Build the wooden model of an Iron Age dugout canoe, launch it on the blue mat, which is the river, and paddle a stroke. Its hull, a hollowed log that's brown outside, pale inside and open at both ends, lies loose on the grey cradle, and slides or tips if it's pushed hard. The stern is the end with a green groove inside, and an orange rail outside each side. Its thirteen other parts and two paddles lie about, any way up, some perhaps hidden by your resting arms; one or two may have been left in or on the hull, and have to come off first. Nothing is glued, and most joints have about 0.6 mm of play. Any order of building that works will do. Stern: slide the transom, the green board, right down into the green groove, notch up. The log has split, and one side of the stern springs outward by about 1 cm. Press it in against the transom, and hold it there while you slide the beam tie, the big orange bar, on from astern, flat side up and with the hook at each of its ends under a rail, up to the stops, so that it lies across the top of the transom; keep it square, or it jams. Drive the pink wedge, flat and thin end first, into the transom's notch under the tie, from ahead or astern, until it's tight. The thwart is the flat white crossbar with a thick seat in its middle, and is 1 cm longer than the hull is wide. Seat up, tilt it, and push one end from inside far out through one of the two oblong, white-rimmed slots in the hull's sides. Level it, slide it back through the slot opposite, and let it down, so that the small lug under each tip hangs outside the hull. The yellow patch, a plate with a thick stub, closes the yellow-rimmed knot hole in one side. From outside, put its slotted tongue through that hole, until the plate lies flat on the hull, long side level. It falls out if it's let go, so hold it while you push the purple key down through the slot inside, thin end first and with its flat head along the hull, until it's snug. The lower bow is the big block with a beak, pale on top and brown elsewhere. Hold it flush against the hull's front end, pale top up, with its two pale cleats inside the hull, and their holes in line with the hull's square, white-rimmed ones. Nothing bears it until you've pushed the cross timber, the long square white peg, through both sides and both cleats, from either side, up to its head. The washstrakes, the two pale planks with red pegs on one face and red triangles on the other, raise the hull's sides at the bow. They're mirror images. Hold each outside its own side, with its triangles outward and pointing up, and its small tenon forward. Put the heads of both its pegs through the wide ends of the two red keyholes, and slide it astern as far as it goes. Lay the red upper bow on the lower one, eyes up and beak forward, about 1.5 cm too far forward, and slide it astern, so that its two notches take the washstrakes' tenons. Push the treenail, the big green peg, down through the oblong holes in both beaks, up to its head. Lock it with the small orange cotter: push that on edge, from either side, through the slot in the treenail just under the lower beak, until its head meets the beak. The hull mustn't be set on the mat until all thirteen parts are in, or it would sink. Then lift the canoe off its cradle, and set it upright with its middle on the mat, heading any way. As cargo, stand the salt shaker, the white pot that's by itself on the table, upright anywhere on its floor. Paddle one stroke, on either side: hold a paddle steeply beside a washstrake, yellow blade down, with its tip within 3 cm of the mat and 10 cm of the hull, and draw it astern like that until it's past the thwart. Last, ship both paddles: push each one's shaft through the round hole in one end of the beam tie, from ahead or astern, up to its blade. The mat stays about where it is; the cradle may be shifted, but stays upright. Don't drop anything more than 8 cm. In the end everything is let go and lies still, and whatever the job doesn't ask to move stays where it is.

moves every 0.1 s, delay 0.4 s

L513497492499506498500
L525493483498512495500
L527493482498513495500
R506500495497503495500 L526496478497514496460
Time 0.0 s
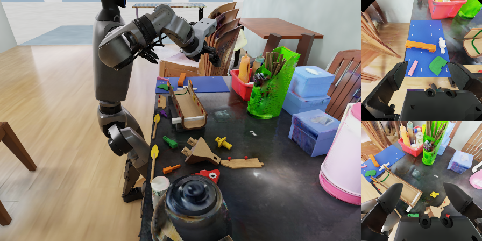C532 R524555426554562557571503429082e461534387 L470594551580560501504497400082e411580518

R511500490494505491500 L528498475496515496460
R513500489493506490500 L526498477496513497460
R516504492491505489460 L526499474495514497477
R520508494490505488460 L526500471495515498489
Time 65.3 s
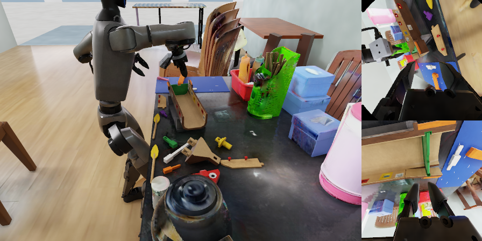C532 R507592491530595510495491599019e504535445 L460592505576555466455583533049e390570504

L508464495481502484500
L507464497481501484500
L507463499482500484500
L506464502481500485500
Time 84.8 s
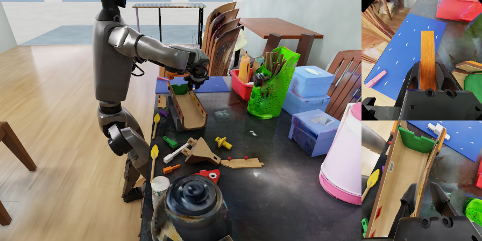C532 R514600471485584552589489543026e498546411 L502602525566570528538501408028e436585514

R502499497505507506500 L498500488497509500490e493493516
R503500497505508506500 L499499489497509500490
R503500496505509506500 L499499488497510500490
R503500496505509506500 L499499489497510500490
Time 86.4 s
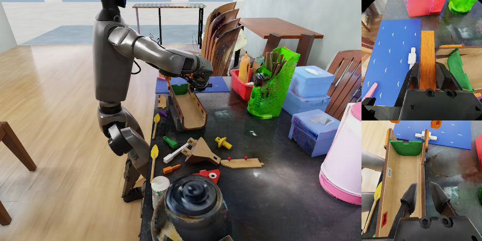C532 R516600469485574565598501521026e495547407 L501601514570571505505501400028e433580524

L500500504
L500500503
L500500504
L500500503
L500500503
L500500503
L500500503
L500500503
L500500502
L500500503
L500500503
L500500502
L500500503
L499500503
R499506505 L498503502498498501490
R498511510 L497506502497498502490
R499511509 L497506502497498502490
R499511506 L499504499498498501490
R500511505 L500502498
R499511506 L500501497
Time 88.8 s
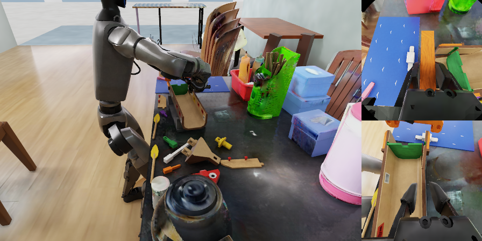C532 R515603473484573567598502521026e496550409 L500602513570572504506499400028e433581523

R499508503
R500506502
R500505501
R499505501
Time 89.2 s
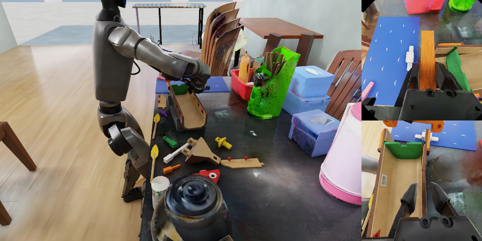C532 R514605474485573566598502520026e497552410 L500602512569572504507500400028e433580524

R500503501
R499503500
R499503500
R500502500499500499475
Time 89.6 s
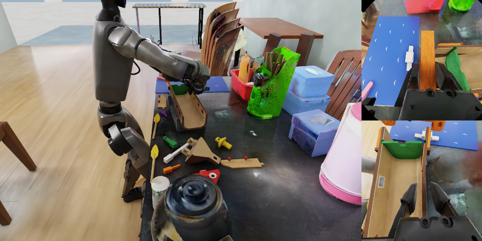C532 R514606475485573566598502520026e497553411 L500602512569572504507499400028e433580524

R499503500499500499475
R499503500499499499487
R500502500499500499493
R500502500499500499493
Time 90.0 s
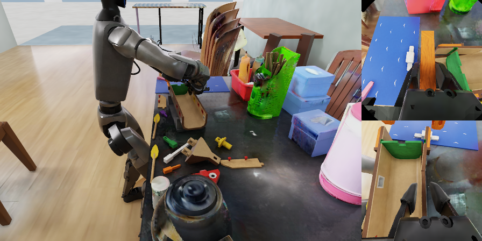C532 R514607475485573566598502520020e497553411 L500602513569572504508499400028e433580524

R500502500500500499493
R500503500
R500502500
R500502500
R500503500
R500503500
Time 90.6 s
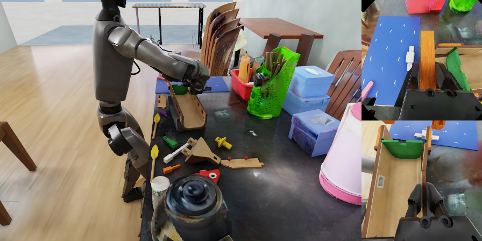C532 R514607475485574566598502520009e497553411 L500602513569572504508499400028e433580524

R500503500
R500503500
R500503500
R500502500 L502500499500501502490
R500502500 L503500499501502503490
R500502500 L503500499501502503490
R500502500
R500502500
R500502500
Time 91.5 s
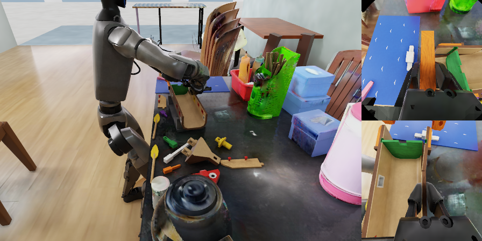C532 R514607475485573566598501520009e497553411 L501602513569573504507499400028e434580524

R500502500 L501498498
R500502500 L501499497
R500502500 L501499496
R500502500 L501499496
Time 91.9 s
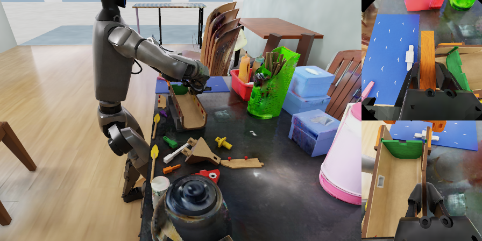C532 R514607475485573566598501520009e497553411 L501603513567574504506499400028e435580524

R500502500 L501499495e501497503
R500502500 L501500495e501497504
R500502500 L502499494
R500502500 L501500494
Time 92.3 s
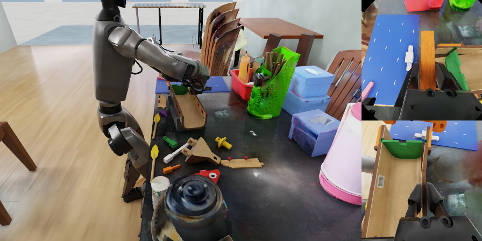C532 R514607475485573566598501520009e497553411 L501602512567574504507499400028e436580523

R500502500 L501500495
R500502500 L501500495
R500502500 L502499494
R500502500 L502499493
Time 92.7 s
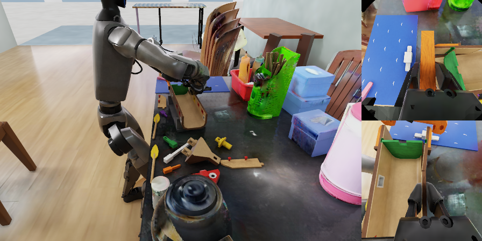C532 R514607475485573566598501520009e497553411 L501602511567574504506500400028e436580524

R500502500 L501500494
R500502500 L500500497
R500502500 L500500499
R500502500
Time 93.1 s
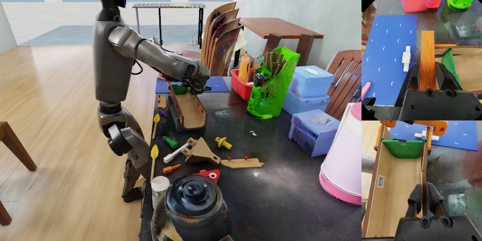C532 R514607475485573566598501520009e497553411 L502602509567574504506500400028e437580523

R500502500
R500502500
R500502500
R500502500
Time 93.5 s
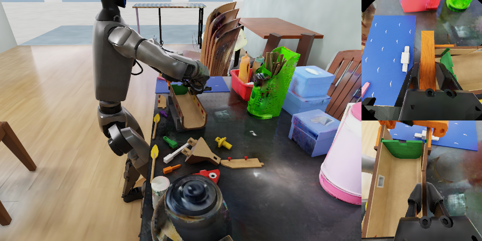C532 R514607475485573566598501521009e497553411 L502602508567574504506499400028e437581522

R500502500 L500501499
R500502500 L499502499
R500502500 L498502499
R500502500 L497502499
R500502500 L497502499
R500502500 L496501499
R500502500 L495501499
R500502500 L495501499
